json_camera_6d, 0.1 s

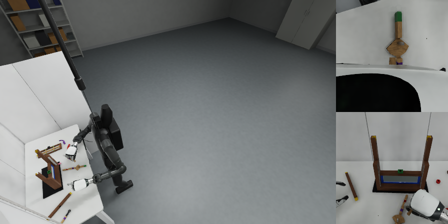R -1009 516 1753, 15 91 39, 15 37 -92, 11, tips -57 137 170, -52 171 165, -41 122 106, -58 127 97, -85 124 93. L -881 646 1496, -88 18 44, -45 -4 -89, 43, tips -5 120 187, -5 184 181, 5 124 115, 24 130 113, 45 130 116. Camera 1692, 0 -70 -72
{"right": {"position": [-1.009, 0.516, 1.753], "rotation": [0.977, -0.197, 0.079, 0.148, 0.367, -0.919], "gripper": 0.011, "thumb": [-0.057, 0.137, 0.170], "index": [-0.052, 0.171, 0.165], "middle": [-0.041, 0.122, 0.106], "ring": [-0.058, 0.127, 0.097], "little": [-0.085, 0.124, 0.093]}, "left": {"position": [-0.881, 0.646, 1.496], "rotation": [0.140, 0.983, -0.116, -0.449, -0.041, -0.893], "gripper": 0.043, "thumb": [-0.005, 0.120, 0.187], "index": [-0.005, 0.184, 0.181], "middle": [0.005, 0.124, 0.115], "ring": [0.024, 0.130, 0.113], "little": [0.045, 0.130, 0.116]}}

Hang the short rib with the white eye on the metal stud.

{"right": {"position": [-0.993, 0.520, 1.754], "rotation": [0.959, -0.196, 0.206, 0.261, 0.321, -0.910], "gripper": 0.000, "thumb": [-0.057, 0.137, 0.171], "index": [-0.052, 0.171, 0.165], "middle": [-0.041, 0.122, 0.106], "ring": [-0.058, 0.127, 0.097], "little": [-0.085, 0.124, 0.093]}, "left": {"position": [-0.912, 0.633, 1.500], "rotation": [0.065, 0.996, -0.057, -0.498, -0.018, -0.867], "gripper": 0.050, "thumb": [-0.005, 0.120, 0.187], "index": [-0.005, 0.184, 0.181], "middle": [0.005, 0.124, 0.115], "ring": [0.024, 0.130, 0.113], "little": [0.045, 0.130, 0.116]}}
